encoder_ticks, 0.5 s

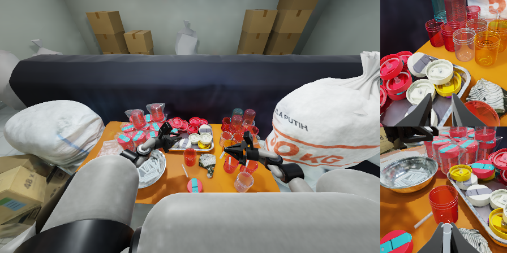R joints 32 36 11 -130 19 12 -63, 422 -107 214, 36 90 -23, 91 -40 -12, 6. L joints 18 53 -4 -124 20 0 -36, 488 122 233, 54 -79 -29, -84 -52 -17, 18. Torso joints 292. Base. Camera 63 60 721, 72 1 -70, 0 -100 -1
2410,2461,2175,572,2264,2181,1329,6,2247,2653,2006,640,2278,2043,1637,18,292,0,0,2048

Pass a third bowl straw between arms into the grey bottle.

2630,2542,2461,503,2312,2081,1251,0,2250,2655,2007,638,2278,2044,1637,18,292,0,0,2048
